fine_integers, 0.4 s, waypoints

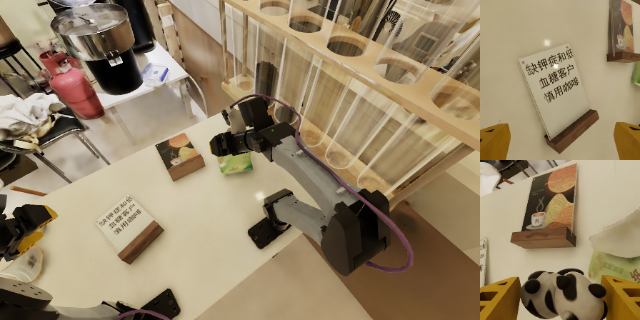R 256 -195 163, 69 32 -65, 0 -90 -44, 55. L 289 288 180, 31 -58 -76, -3 -80 60, 70. Camera -123 4 705, 46 -33 -83, -58 -81 0
25581,-19532,16304,-25165,2251,-10017,5466,28856,28813,18030,24692,891,4026,6962

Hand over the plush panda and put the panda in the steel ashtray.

29314,-8238,18366,-21774,-3667,-11202,2973,28843,28802,18093,24701,879,4053,7040
